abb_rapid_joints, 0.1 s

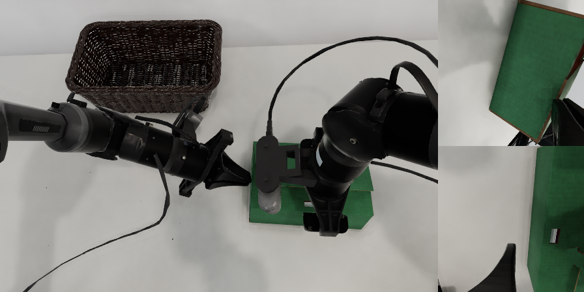R joints 44 92 -54 -1 54 -44, 212 -106 112, 5 1 -100, 100 -8 5, 81. L joints -22 116 -51 -86 51 37, 266 -4 76, -7 -84 -54, 25 -53 81, 0. Camera 6 11 625, 50 4 -86, -1 -100 -5
T_ROB_R: MoveAbsJ [43.6,92.2,-54.2,-0.9,54.2,-43.5], vmax, fine, tool0;
T_ROB_R: g_MoveTo 80.5;
T_ROB_L: MoveAbsJ [-21.7,115.6,-50.6,-86.0,51.1,37.2], vmax, fine, tool0;
T_ROB_L: g_MoveTo 0.0;

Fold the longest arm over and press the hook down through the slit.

T_ROB_R: MoveAbsJ [43.5,93.1,-53.0,0.3,54.1,-44.4], vmax, fine, tool0;
T_ROB_R: g_MoveTo 80.3;
T_ROB_L: MoveAbsJ [-19.4,112.9,-50.5,-84.7,54.6,36.7], vmax, fine, tool0;
